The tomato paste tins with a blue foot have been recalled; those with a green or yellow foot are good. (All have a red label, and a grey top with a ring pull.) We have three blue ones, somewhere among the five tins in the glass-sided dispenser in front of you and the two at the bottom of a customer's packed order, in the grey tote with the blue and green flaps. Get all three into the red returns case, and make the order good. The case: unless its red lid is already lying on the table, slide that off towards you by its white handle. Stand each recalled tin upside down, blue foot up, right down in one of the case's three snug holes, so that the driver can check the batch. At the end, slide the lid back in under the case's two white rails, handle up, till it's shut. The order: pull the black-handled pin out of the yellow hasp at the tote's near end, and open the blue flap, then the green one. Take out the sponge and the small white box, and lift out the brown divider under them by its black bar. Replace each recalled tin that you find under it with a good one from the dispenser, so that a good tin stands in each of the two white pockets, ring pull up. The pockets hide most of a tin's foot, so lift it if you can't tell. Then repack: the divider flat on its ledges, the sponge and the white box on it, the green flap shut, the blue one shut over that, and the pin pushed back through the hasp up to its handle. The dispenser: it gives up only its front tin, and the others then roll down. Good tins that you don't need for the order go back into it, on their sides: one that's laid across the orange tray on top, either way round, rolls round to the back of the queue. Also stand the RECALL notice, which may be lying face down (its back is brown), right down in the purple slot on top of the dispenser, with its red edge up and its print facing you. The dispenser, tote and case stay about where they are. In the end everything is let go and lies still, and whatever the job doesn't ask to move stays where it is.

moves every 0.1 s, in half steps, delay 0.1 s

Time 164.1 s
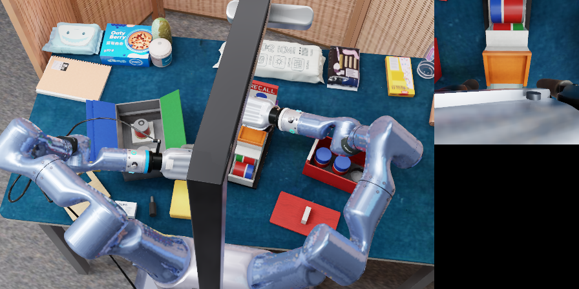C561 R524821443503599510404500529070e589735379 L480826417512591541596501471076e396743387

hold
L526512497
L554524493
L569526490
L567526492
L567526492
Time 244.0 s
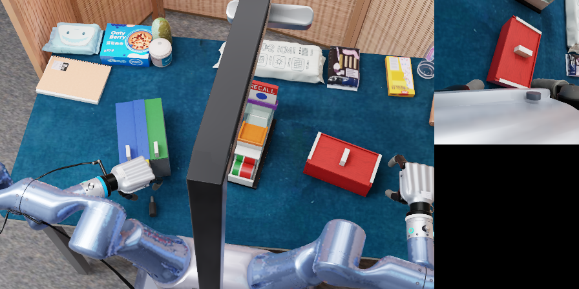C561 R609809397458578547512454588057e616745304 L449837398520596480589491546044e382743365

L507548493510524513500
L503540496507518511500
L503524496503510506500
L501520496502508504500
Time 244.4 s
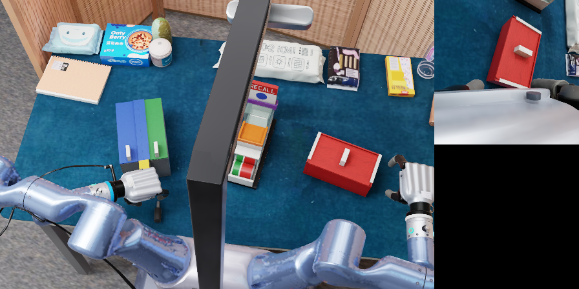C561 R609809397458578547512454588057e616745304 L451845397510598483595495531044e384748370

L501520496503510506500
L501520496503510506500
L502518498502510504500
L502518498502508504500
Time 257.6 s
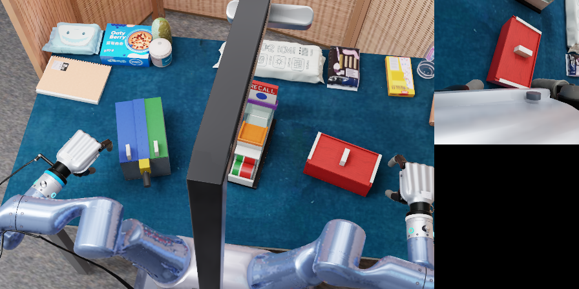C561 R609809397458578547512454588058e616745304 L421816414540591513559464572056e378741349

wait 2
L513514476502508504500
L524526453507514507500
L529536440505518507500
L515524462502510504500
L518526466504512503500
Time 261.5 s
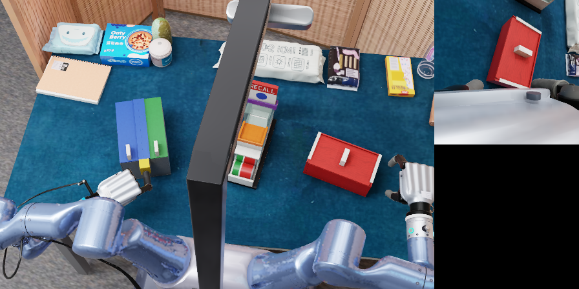C561 R609809397458578547512454588058e616745304 L442843400532594514586466538057e382767354

L497502504
L497502504
L497500504
L497500504
L496500502
L496500502
L496500502
L496500502
L496500502
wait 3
L499498490
L499496478
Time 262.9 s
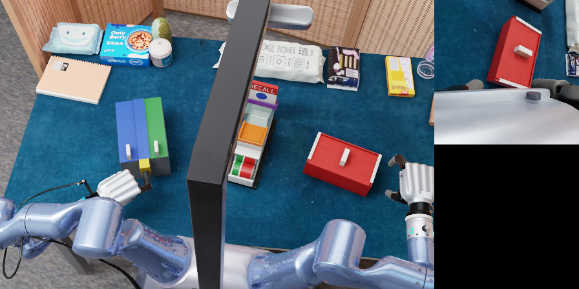C561 R609809397458578547512454588058e616745304 L442843401531594514586466539057e382767354

L483478478
L468460482
L451442494
L445436497
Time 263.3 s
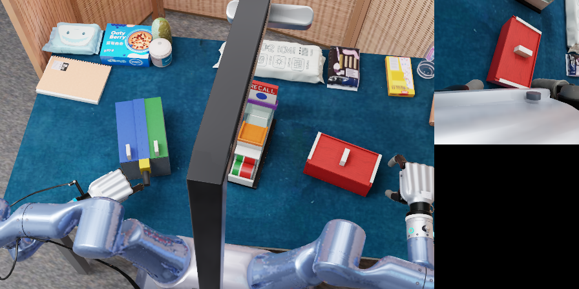C561 R609809397458578547512454588058e616745304 L435838399530594514585467540057e380762352

L441432499
L440434501
L466462500
L492488497
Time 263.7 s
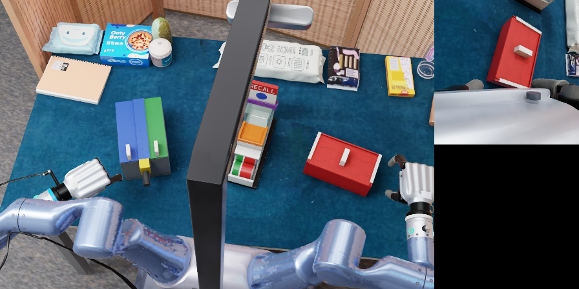C561 R609809397458578547512454588058e616745304 L424825400531594514585466540057e379752352

L505500493
L505500493
L505500493
L503500496
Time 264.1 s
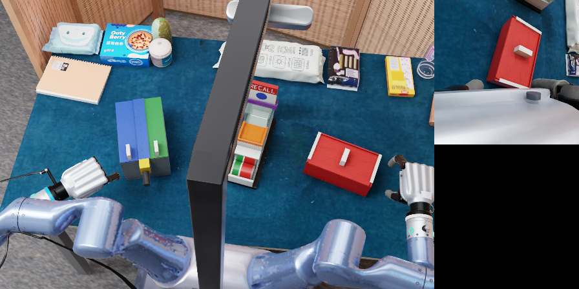C561 R609809397458578547512454588058e616745304 L423825400531594514586466539057e378751352

L501500496
hold
hold
hold
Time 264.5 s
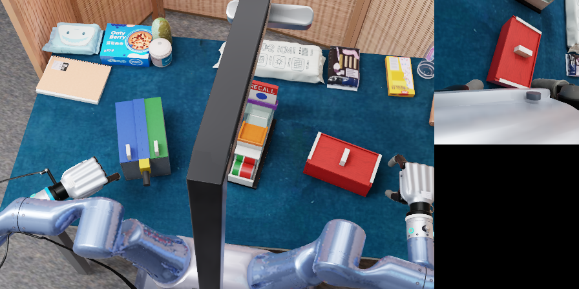C561 R609809397458578547512454588058e616745304 L423824399531594514586466539057e378751352

hold
hold
hold
hold
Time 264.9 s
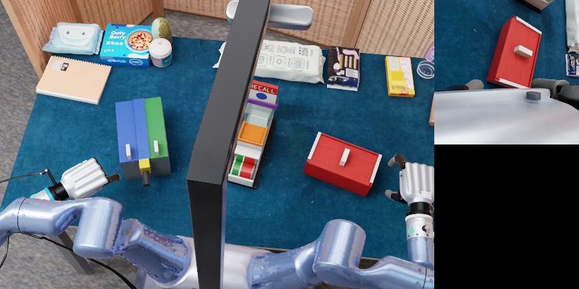C561 R609809397458578547512454588058e616745304 L423824399531594514586466539057e378751352

hold
hold
hold
hold
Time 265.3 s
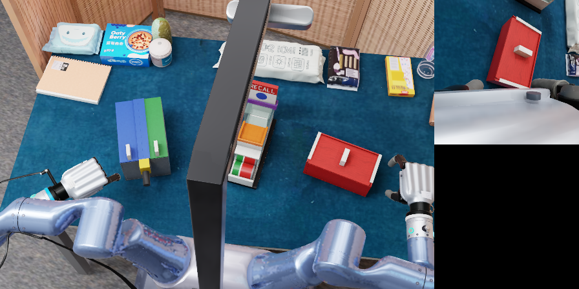C561 R609809397458578547512454588058e616745304 L423824399531594514586466539057e378751352

hold
hold
hold
hold
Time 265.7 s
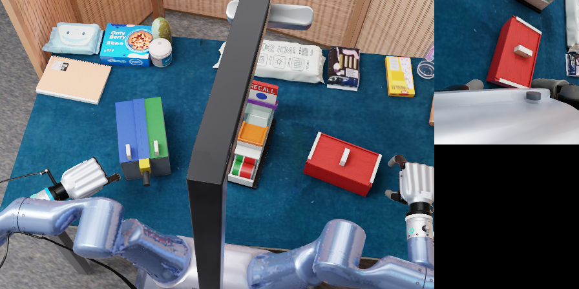C561 R609809397458578547512454588058e616745304 L423824399531594514586466539057e378751352

done
